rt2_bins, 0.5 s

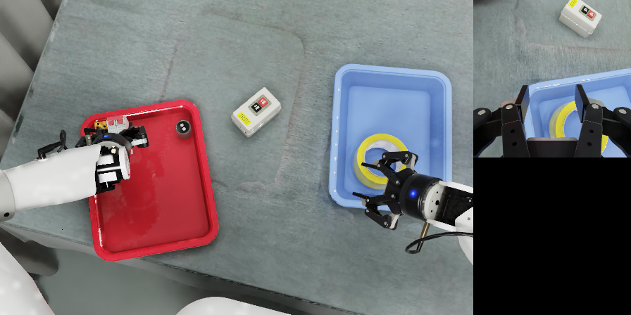R 412 -163 165, 24 64 -73, 97 -7 25, 54. L 423 345 60, 56 25 -79, -41 91 0, 63. Camera 118 9 1237, 25 6 -97, 24 -97 0

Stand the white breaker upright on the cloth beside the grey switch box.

0 128 128 128 128 128 128 98 128 127 125 128 127 128 234
